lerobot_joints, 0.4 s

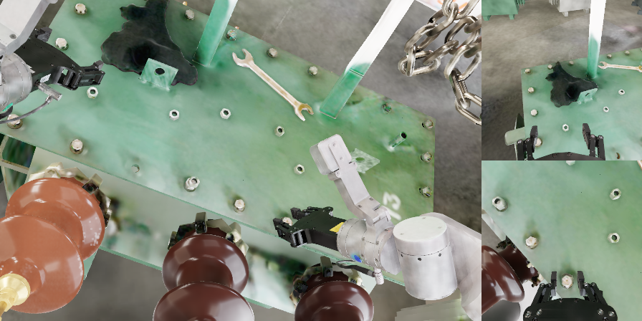R joints 50 41 -84 -105 80 42 -29, 391 -53 20, 36 34 -87, 70 -72 1, 32. L joints 4 15 -25 -116 14 55 -53, 463 335 149, 79 -21 -58, -26 -97 0, 70. Camera 93 223 698, 47 -22 -86, 18 -92 34
{"right_j1.pos": 49.7, "right_j2.pos": 40.8, "right_j3.pos": -84.2, "right_j4.pos": -105.2, "right_j5.pos": 80.5, "right_j6.pos": 42.2, "right_j7.pos": -29.4, "right_grip.pos": 46, "left_j1.pos": 4.0, "left_j2.pos": 15.3, "left_j3.pos": -24.9, "left_j4.pos": -116.4, "left_j5.pos": 14.3, "left_j6.pos": 55.3, "left_j7.pos": -53.1, "left_grip.pos": 100}

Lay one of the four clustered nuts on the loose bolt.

{"right_j1.pos": 49.5, "right_j2.pos": 39.8, "right_j3.pos": -80.9, "right_j4.pos": -105.7, "right_j5.pos": 87.5, "right_j6.pos": 43.3, "right_j7.pos": -36.7, "right_grip.pos": 46, "left_j1.pos": 4.0, "left_j2.pos": 15.3, "left_j3.pos": -24.9, "left_j4.pos": -116.4, "left_j5.pos": 14.3, "left_j6.pos": 55.3, "left_j7.pos": -53.1, "left_grip.pos": 100}
